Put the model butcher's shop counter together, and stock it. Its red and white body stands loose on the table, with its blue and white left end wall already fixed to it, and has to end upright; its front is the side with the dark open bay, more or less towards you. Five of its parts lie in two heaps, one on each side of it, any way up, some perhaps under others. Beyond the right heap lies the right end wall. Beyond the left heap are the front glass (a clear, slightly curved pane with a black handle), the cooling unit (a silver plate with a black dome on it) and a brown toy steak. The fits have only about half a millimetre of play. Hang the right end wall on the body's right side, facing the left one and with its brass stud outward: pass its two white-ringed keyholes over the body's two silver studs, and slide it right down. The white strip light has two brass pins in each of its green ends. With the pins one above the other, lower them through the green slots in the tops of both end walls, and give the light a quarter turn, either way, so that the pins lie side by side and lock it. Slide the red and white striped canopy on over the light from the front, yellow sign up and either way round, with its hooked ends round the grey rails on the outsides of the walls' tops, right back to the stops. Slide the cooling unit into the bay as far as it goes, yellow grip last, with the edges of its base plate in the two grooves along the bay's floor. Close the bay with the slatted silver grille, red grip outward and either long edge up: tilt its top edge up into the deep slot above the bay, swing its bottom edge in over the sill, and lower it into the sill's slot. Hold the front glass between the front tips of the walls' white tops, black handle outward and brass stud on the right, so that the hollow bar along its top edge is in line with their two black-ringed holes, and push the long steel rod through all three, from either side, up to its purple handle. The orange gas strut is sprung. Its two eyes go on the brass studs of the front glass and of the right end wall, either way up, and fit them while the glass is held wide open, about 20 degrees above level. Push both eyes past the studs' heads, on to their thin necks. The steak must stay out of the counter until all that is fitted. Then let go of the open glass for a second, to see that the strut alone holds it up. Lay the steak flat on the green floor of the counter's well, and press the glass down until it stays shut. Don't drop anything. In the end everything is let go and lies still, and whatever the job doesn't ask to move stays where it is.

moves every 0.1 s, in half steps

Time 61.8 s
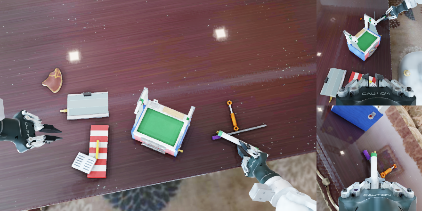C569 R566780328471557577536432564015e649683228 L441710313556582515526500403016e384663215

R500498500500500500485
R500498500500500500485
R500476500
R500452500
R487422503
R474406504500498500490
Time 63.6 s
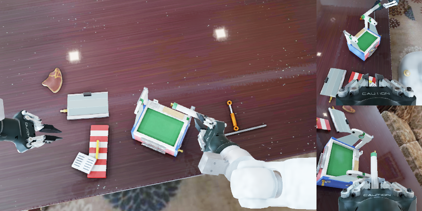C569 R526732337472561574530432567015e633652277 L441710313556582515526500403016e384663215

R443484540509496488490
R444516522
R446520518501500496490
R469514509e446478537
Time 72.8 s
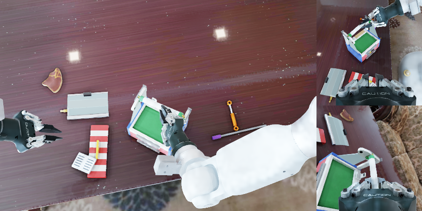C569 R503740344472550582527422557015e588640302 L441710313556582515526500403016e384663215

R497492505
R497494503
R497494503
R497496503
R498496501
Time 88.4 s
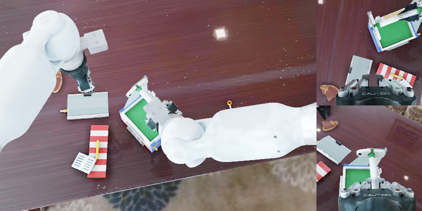C569 R497745348477580555578481559015e595642300 L454729352509600504534500406016e416640267

R500502498475500529490
R500502498473500529490
R500502498473500529490
R500502498475500527490
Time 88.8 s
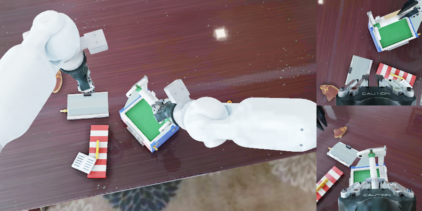C569 R497745348460582540579509561015e608644295 L454729352509600504534500406016e416640267

R502504499475502527490
R500504498473500529490
R500504498473500529490
R500504498473500527490
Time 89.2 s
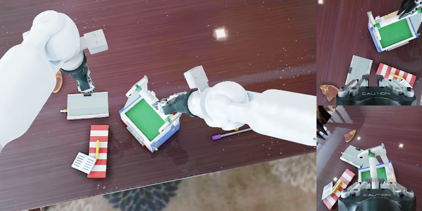C569 R497745347443578526575536556014e615648292 L454729352509600504534500406016e416640267

R500506498473500527490e522532487
R500506498475500529490e517534488
R502506500475502529490
R502506499473500527490
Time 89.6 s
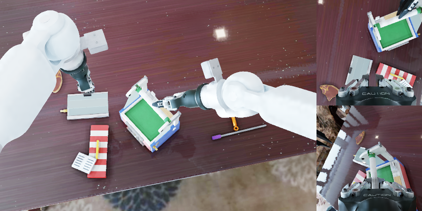C569 R497745347428568512565560548014e618654289 L454729352509600504534500406016e416640267

R502506499473500527490
R502506500484500517490
R502506500495500503490
R500504500
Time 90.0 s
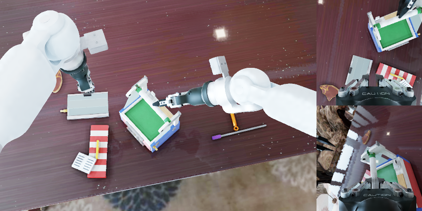C569 R497745347421562506558570542014e618657289 L454729352509600504534500406016e416640267

R500504498
R500504498
R500504498
R500504498
R500504498
R500504498
R500504498
R500504498
R500504498
R500504498
R500504498500500500514
R500504498500500500509
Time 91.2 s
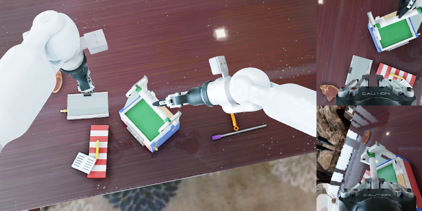C569 R497746347422562506558570542018e618657289 L454729352509600504534500406016e416640267

R500504498500500500507
hold
hold
hold
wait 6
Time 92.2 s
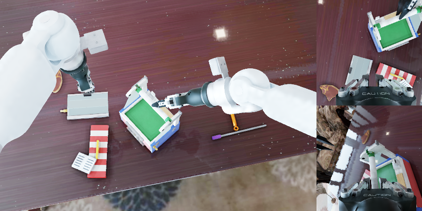C569 R497746347422562506558570542022e619657289 L454729352509600504534500406016e415640267

R523480497 L513520497505492489514
R546462496 L527540492511484480514
R537468500 L516534485508488485510
R531470489511496498500 L511528486507490489500
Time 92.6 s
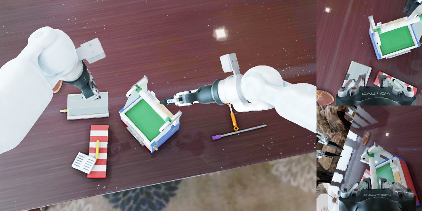C569 R504740346422562507558569543022e624653285 L459735351518598511542502409029e411641263

R541462475520490494500e541460466 L525534491511486480500
R537466482515494495500e533460473 L514536485508488485500
R533476471519492496500 L518534484506488485500e476510478
R547486457526488494500 L527530492510486482500e475514474
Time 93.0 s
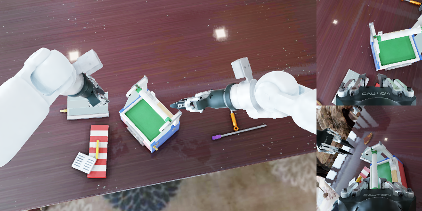C569 R512735342424564512558559557022e632648278 L463741350529594520551503414029e405644258

R544490461519492496500 L513536487507488487500
R536492459517492498500 L518532486507490487500
R548496454519492496500 L526524496510488484500
R555498449519492496500 L521532488508486481500e481514477
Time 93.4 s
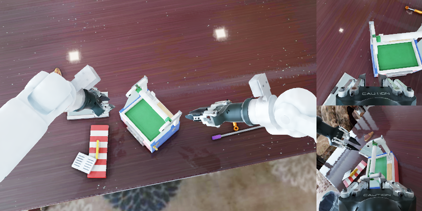C569 R522734334425564517556548568022e641647267 L467748349536588529559502419029e400650253

R530498466511494498500 L514520491505492489500e494490490
R530498466511494498500 L508520492506492493500
R544498461517494496500 L515524495509488488500
R558502452517494496500 L520536484508488483500
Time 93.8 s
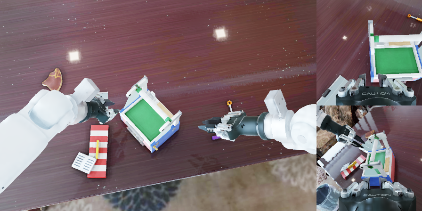C569 R531734326426564521554538575022e648647255 L470753347541584537565501424029e398652250

R530498466511494498500 L512518493505492489500e494506490
R532498468511496498500 L505502497e501484502
R544498461517492496500 L499496504
R556502452519494496500
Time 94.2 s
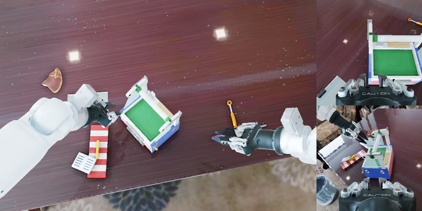C569 R540734319426563524550527582022e653647242 L471754347543582539567500426029e398652249

R532498470513496499500
R530510470513494497500
R539520464520492494500 Le504482507
R547528457517494496500 Le506478510
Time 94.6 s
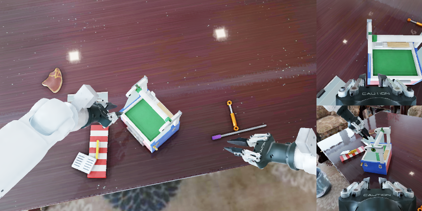C569 R547736313427562529547515587022e656648230 L472754347543582539567500426029e398651250

R525516471509496498500
R516522483506498499500
R511528488511496498500
R517536488509498496500
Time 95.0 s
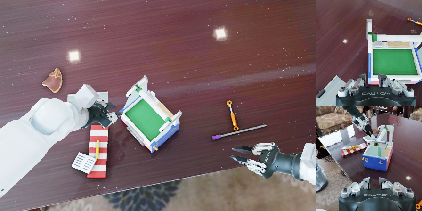C569 R550740309426560531544507590022e656648226 L472754347543582539567500426029e399650250

R514528493507498497500
R512522494504498499500 Le506480508
R511520496505498497500 Le508478510
R509518496
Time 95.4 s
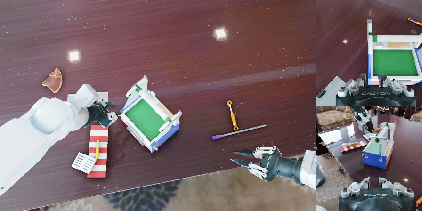C569 R552743308426559532542503591022e656648226 L472754347543582539567500426029e399648251

R509518496504500499500
R509518496504500499500
R510516494502500499500
R505510497
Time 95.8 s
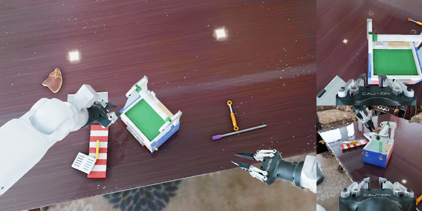C569 R553746307426559534541500591022e656647226 L471754347543582539567500426029e399647251

R504506501
R504504501
R504504501
R502504500
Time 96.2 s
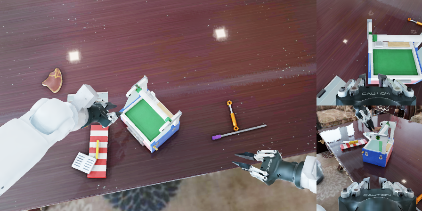C569 R553746307426559534542500591022e656647226 L471754347543582539567500426029e400647252

hold
hold
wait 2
L508516508
L515528516
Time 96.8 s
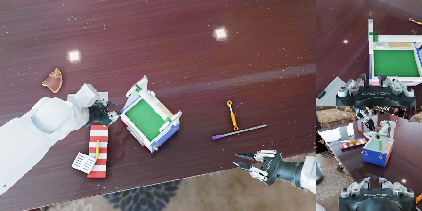C569 R553746307427559534542500591022e656647226 L472756348543582539567500426029e401648253

L516528512
L509520512
L509516512
L510516509
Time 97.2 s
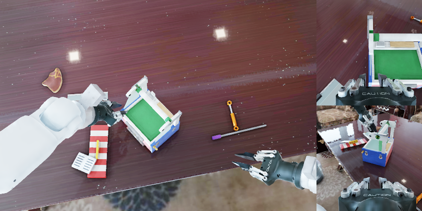C569 R553746307427559534542500591022e656647226 L475761350543582539567500426029e403651256

L508512508
L507510506
L507510506
L507512506
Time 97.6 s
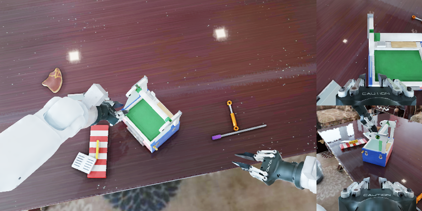C569 R553746307427559534542500591022e656647226 L476763351543582539567500426029e405652258

L507510506
L505506503
hold
hold
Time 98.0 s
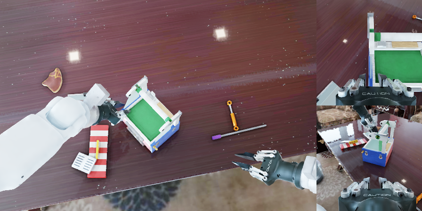C569 R553746307427559534542500591022e656647226 L476764352543582539567500426029e406653259

hold
L502500500500500500470
L500500500500500500470
L500500500500500500481
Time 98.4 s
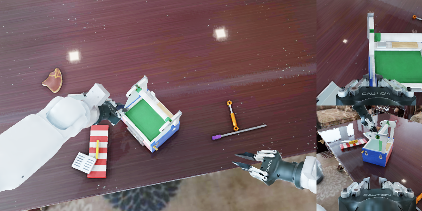C569 R553746307427559534542500591022e656647226 L477764352543582539567500426014e406653259

L500500500500500500487
L500500500500500500487
L500500500500500500487
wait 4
L505500489500492500490
L509500479500484500490
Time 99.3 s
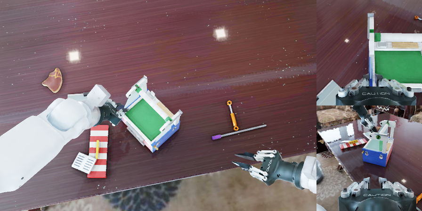C569 R553746307427559534542500591022e656647226 L476764351540582541570501429014e405654258

L515500471500480500490
L520500468499480498490
L524500467499482498490
L527500465499482498490
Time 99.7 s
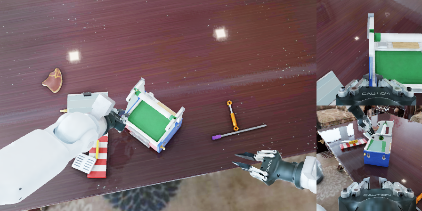C569 R553746307427559534542500591022e656647226 L478764347533582548581502442014e402655255

L527500463499484498490
L527500463499484498490
L527500463499482498490e500504500
L529500464499482498490e502504500
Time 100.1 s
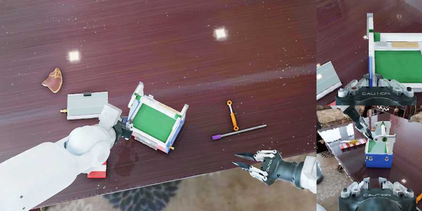C569 R553746307427559534542500591022e656647226 L480764342525582552589501455014e401658253

L527500465499486498490
L527500471499488498490
L525500473499490498490
L521500480
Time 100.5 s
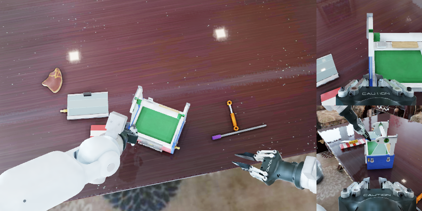C569 R553746307427559534542500591022e656647226 L482764338520581555593502464014e402659253

L521500482499498498490
L521500480499494498490
L521500478499492498490
L521500478499494498490
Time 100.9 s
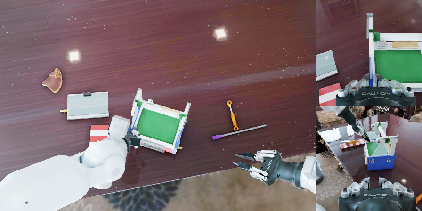C569 R553746307427559534542500591022e656647226 L483764336516582556595501470014e402661254

L520500484
L517500490
L516500491
L516500491
L516500491
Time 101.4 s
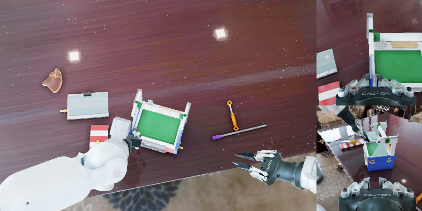C569 R553746307427559534542500591022e656647226 L483764336516582556596501471014e402661254

L516500491
L514500493
L508500494
L503500497
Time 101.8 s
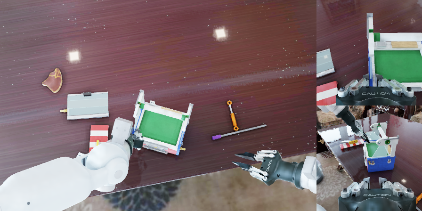C569 R553746307427559534542500591022e656647226 L485764335517582555595500470014e402661254

hold
hold
hold
L500500500500500500514
L500500500500500500511
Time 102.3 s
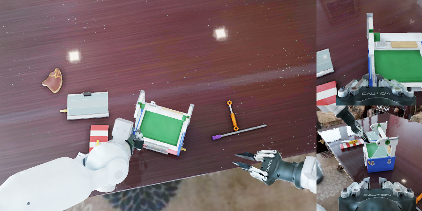C569 R553746307427559534542500591022e656647226 L485764334518582555595500470019e402661254

L500500500500500500509
L493500504
L493500504
L493500504
L493500504
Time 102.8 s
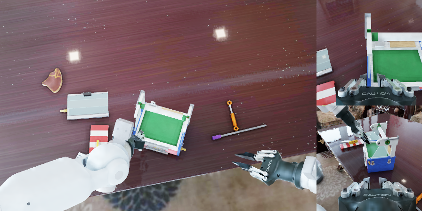C569 R553746307427559534542500591022e656647226 L486764334518582555595500469024e402660253

L489476487
L486452470
L477432460500510500500
L469424456500520498500
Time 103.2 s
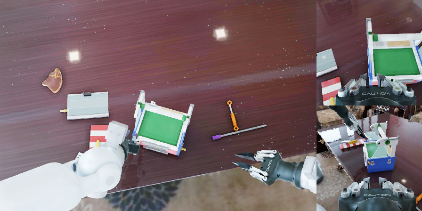C569 R553746307427559534542500591022e656647226 L482754329520582554594500465024e396655247

L454430469502528499500e446456414
L453442473500534500500
L443446479500534502500
L442444483502534500500
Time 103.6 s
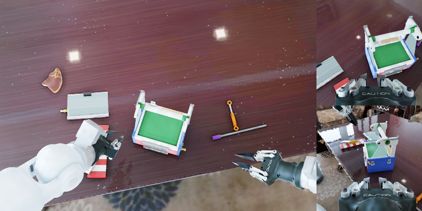C569 R553746307427559534542500591022e656647226 L473741323534582547582500442024e388646230

L441446482500532500500
L438446484500532500500e486456443
L440444486502532500500e492454453
L436450483500532502500
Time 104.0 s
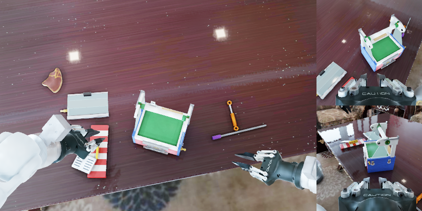C569 R553746307427559534542500591022e656647226 L462729318545581537564500423024e384638219

L438450484500532502500
L437446487502532500500
L438446486500532500500
L438446486500532500500
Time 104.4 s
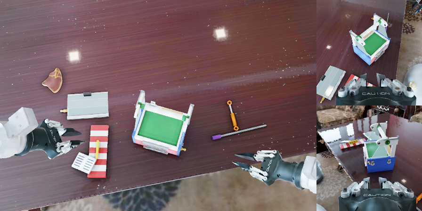C569 R553746307427559534542500591022e656647226 L451718314553581524542499409024e384635214

L437446487502534500500
L437446487501534502500
L460470497500518502500
L483492504
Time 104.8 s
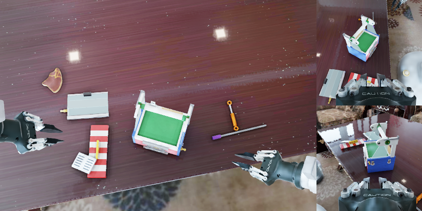C569 R553746307427559534542500591022e656647226 L442710312556581515525500403024e385632214

hold
hold
hold
R471506500511492496490
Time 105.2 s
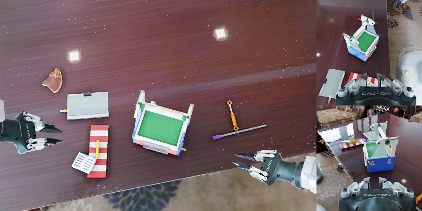C569 R553747308427559534541498591021e656648228 L442710312556581514525500403024e385632214

R443514499523486491490
R439512490518486494493
R439512488517486496500
R434516493522486493500
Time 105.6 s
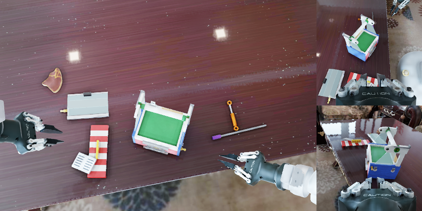C569 R541749308427557537532481593013e654648239 L442710312556581514525500403024e385632214

R441512488518486494500
R442514486518486494500
R436518493523486491500
R441514488518486494500
